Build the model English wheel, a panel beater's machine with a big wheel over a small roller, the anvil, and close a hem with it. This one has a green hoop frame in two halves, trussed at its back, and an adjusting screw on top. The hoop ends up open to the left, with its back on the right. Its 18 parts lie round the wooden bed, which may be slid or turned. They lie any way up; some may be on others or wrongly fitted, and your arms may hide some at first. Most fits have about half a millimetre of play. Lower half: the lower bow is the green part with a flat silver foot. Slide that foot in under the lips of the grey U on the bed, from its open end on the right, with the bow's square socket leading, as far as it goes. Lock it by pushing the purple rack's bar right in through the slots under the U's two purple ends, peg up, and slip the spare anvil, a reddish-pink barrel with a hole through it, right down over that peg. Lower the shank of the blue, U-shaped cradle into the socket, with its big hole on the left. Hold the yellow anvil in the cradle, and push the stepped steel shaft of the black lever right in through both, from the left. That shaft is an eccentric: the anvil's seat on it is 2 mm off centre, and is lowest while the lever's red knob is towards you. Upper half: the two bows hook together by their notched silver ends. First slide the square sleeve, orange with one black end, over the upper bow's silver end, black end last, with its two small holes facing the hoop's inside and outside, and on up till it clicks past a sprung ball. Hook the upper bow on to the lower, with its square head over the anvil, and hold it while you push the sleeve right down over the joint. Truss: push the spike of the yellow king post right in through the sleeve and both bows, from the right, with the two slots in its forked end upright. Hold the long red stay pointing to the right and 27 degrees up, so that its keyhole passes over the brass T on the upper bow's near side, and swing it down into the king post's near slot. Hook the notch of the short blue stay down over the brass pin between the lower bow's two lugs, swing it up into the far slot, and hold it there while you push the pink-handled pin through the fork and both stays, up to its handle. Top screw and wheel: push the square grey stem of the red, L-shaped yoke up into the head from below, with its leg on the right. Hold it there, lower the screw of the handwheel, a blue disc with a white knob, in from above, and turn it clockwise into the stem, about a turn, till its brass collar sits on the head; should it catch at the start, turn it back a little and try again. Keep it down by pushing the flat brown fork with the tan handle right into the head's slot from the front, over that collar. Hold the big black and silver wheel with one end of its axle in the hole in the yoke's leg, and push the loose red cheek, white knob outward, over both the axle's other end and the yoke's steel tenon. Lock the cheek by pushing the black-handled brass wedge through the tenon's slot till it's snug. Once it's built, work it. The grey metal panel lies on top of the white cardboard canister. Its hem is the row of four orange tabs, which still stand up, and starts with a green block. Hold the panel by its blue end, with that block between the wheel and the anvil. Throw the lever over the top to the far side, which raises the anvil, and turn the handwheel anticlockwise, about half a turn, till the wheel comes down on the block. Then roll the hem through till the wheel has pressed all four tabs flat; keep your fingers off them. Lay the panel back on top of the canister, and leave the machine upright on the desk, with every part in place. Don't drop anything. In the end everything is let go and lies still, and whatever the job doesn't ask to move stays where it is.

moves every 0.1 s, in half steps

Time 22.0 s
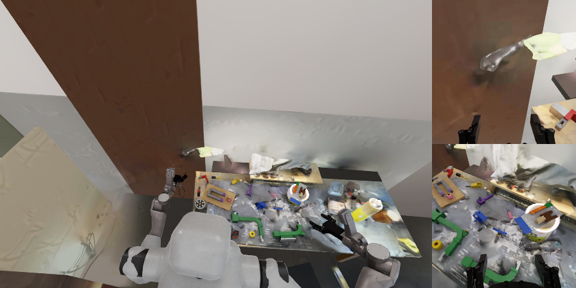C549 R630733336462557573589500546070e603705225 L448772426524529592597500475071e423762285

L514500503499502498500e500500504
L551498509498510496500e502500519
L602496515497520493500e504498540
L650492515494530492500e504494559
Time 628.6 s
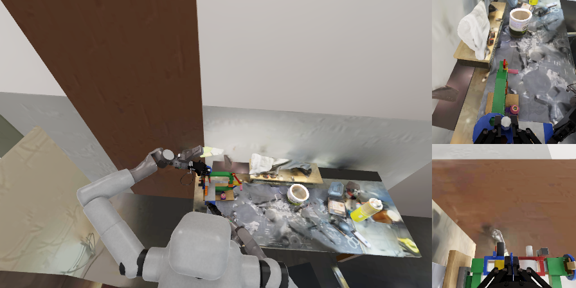C549 R492765370429502571498400501002e587752260 L498724397581558508510500401013e387672333

R501500506498500496498
R501498506
R501500508
R502500510
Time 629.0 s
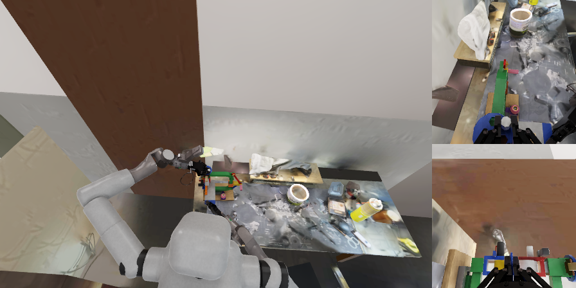C549 R492765371429503570497400501002e587752261 L498724397581558508510500401013e387672333

R500500511
R500500511
R501500508
R501500508
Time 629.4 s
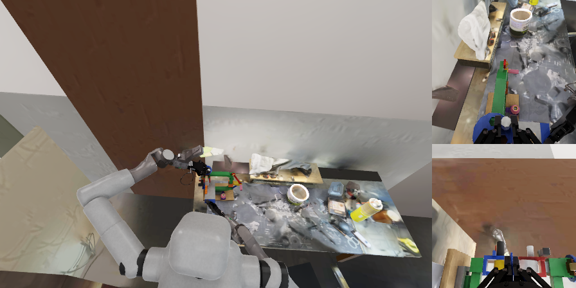C549 R492765373429503570497400501002e586753262 L498724397581558509510500401013e387672333

R502500510
R503500512
R501500513
R502500510
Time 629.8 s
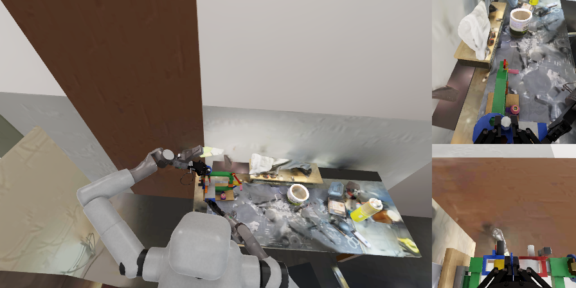C549 R492765374429503570497400501002e586753263 L498724397581558509510500401013e387672333

R501500508
R502500510
R501500513
R501500513
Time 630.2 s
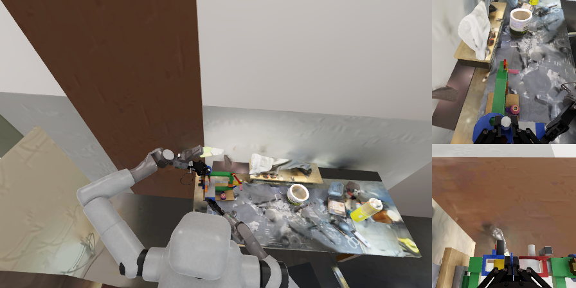C549 R491765376429503570497400501002e585754264 L498724397581558509510500401013e387672333

R501500508
R501500508
R502500510
R503500512
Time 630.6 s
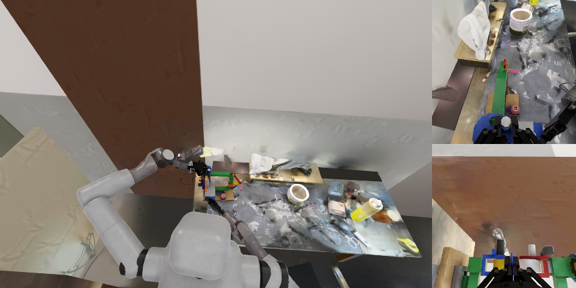C549 R491765377429503570497400501002e585754265 L498724397581558509510500401013e387672333

R504500514
R502500510
R502500510
R502500510
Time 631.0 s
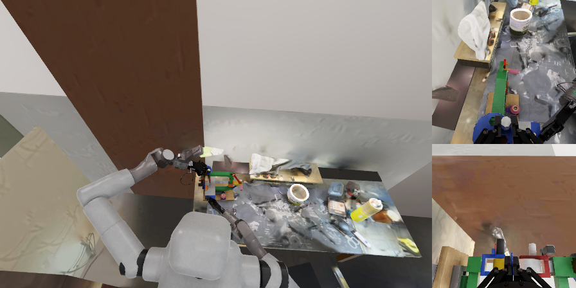C549 R492765379429503570497400501002e584754267 L498724397581558509510500401013e387672333

R501500513
R501500513
R502500510
R502500510
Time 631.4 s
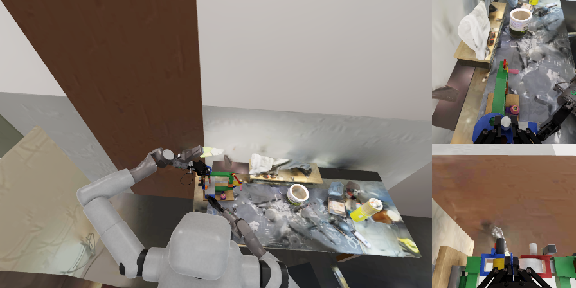C549 R491765380429503570497400501002e584755268 L498724397581558509510500401013e387672333

R502500510
R503500512
R503500512
R502500510
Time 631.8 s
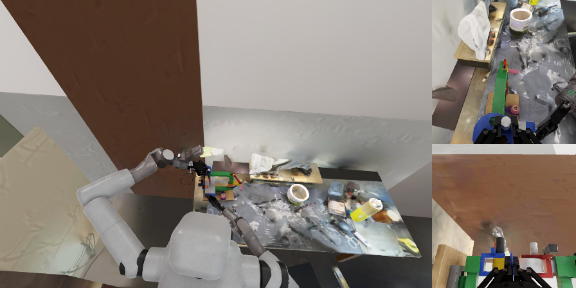C549 R491765382429503570497400501002e583755269 L498724397581558509510500401013e387672333

R502500510
R502500510
R503500512
R503500512
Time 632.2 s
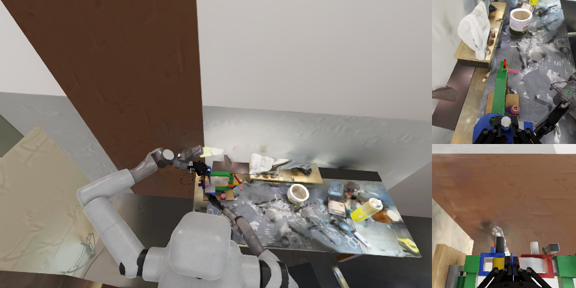C549 R491765383429503570497400501002e583755270 L498724397581558509510500401013e387672333

R502498510
R502498510
R503500512
R504500514
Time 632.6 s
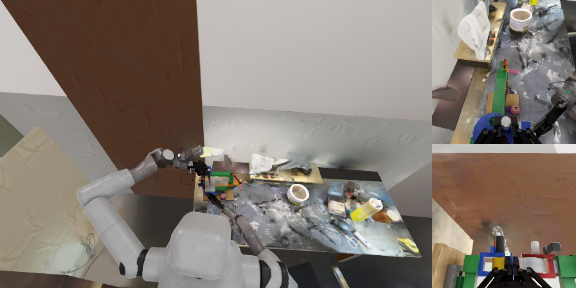C549 R491765385429503570497400502002e582756271 L498724397581558509510500401013e387672333

R504498514
R502498510
R502500510
R502500510
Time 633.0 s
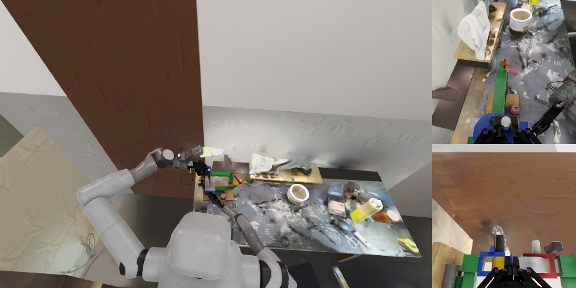C549 R491765387429503570497400502002e582756273 L498724397581558509510500401013e387672333

R503498512
R503498512
R502498510
R502498510
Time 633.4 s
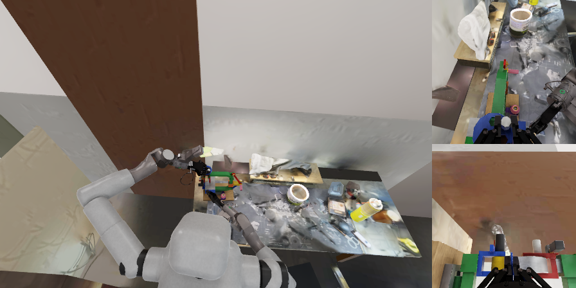C549 R491765388429503570497400502002e581756274 L498724397581558509510500401013e387672333

R503498512
R503498512
R501498513
R502498510
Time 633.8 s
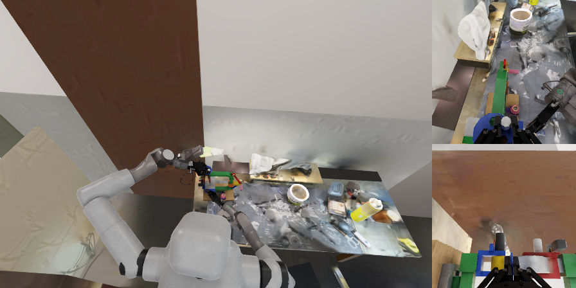C549 R491765390429503570497400502002e581756275 L498724397581558509510500401013e387672333

R502498510
R502498510
R503498512
R502498514
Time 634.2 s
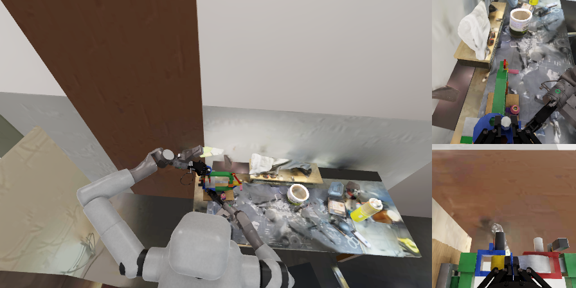C549 R491765391429503570497400502002e580757276 L498724397581558509510500401013e387672333

R502498510
R502498506
hold
hold
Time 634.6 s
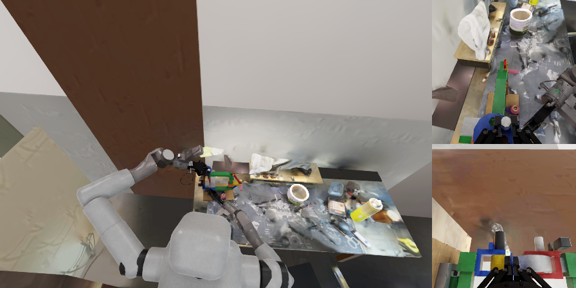C549 R492765392429503570497400502002e580757277 L498724397581558509510500401013e387672333

hold
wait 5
R501498497503500503498
R499498494504502505498
R498500490
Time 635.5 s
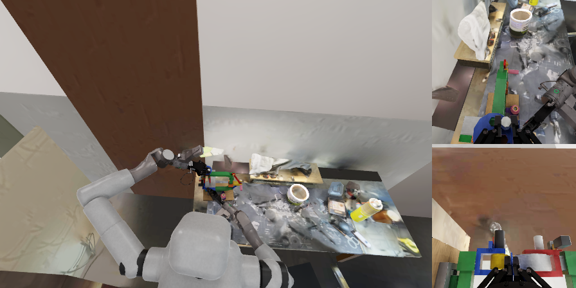C549 R492765392430501571499400500002e580757276 L498724397581557509510500401013e387672333

R497498488
R496498486
R498498486
R498498490
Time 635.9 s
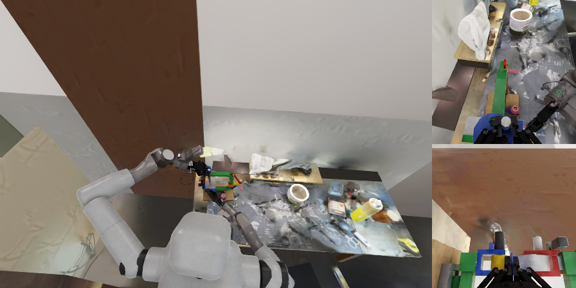C549 R492765390430501571499400500002e580757275 L498724397581558509510500401013e387672333

R499498492
R498498490
R499498487
R498498486
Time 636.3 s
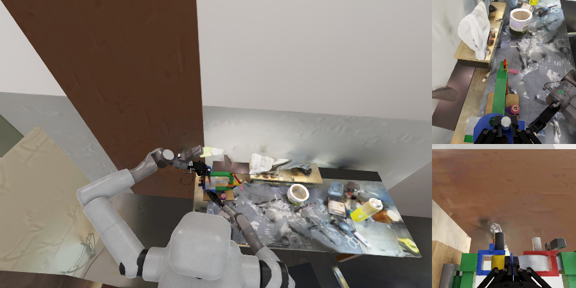C549 R492765388430501571499400500002e581757273 L498724397581558509510500401013e387672333

R498498490
R499498492
R498498490
R499498487
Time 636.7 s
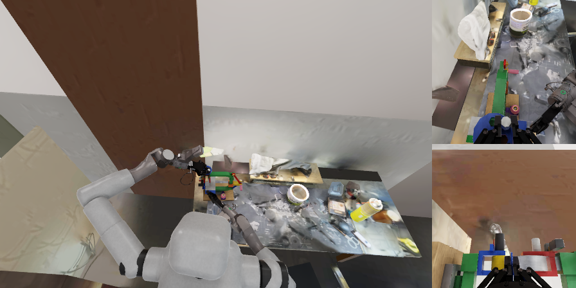C549 R492765387430501571499400500002e581756272 L498724397581558509510500401013e387672333

R498498486
R498498490
R499498492
R500498489
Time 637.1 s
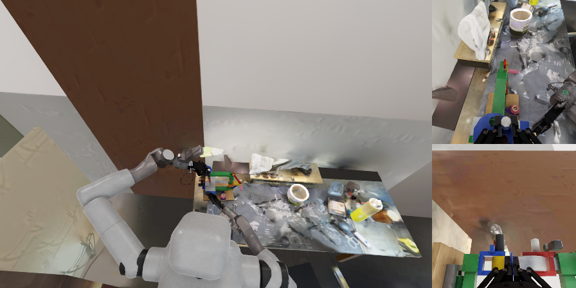C549 R492765385430501571499400500002e581756271 L498724397581558509510500401013e387672333

R499498487
R499498487
R499498492
R499498492
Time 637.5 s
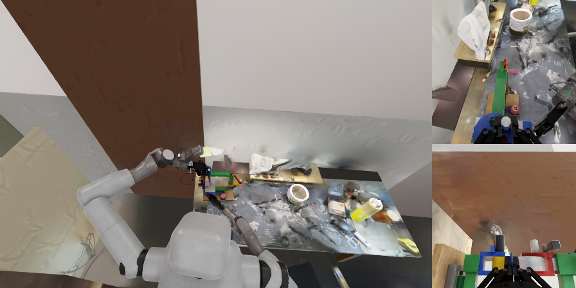C549 R492765384430501571499400500002e582756270 L498724397581558509510500401013e387672333

R500498489
R499498487
R499498487
R498498490
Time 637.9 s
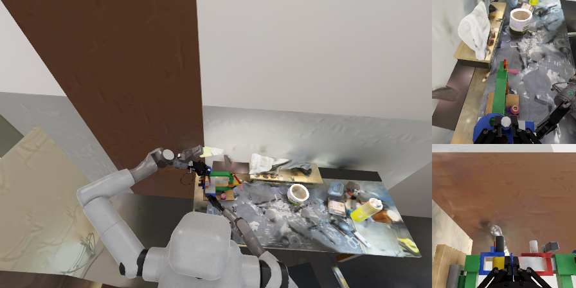C549 R492765382430501571499400500002e582756268 L498724397581558509510500401013e387672333

R498498490
R500498489
R499498487
R499498487
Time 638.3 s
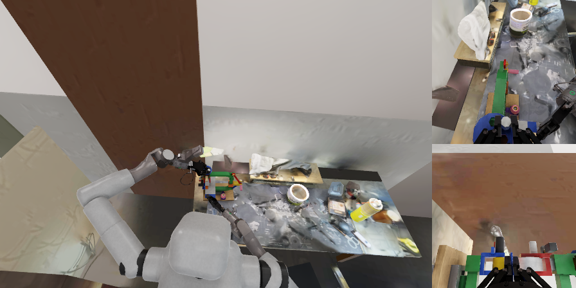C549 R492765381430501571499400500002e583755267 L498724397581558509510500401013e387672333

R499498492
R499498492
R500498489
R499498487
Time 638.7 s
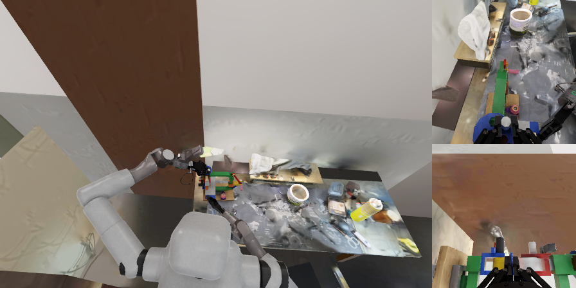C549 R492765379430501571499400500002e583755266 L498724397581558509510500401013e387672333

R499498487
R498498490
R498498490
R498498490
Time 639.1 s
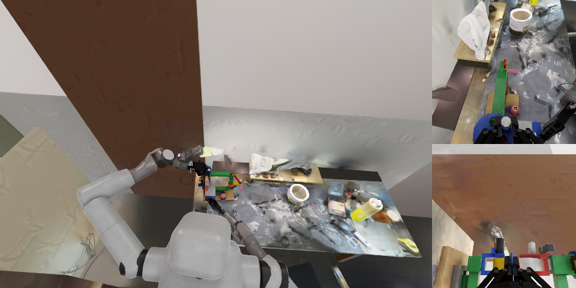C549 R492765378430501571499400500002e584755265 L498724397581558509510500401013e387672333

R499498487
R499498487
R498498490
R498498490
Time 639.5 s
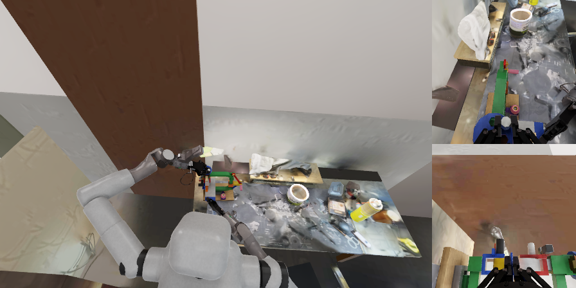C549 R492765376430501571499400500002e584754264 L498724397581558509510500401013e387672333

R499498487
R499498487
R499498487
R499498492
